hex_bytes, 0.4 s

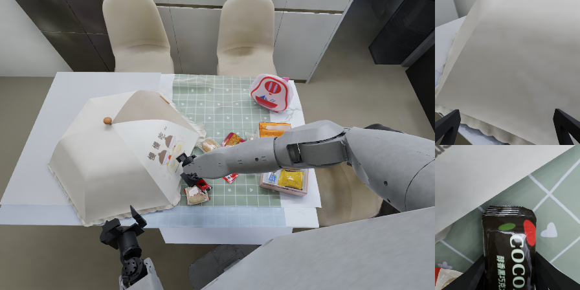R -104 947 287, -8 99 10, 76 0 65, 42. L -346 794 100, -52 34 78, 84 0 55, 89. Base. Head -32 64. Camera 964, 0 90 43, 100 0 0

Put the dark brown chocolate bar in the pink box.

8298017F77FB807803FFF800800800800800800031800800800800800
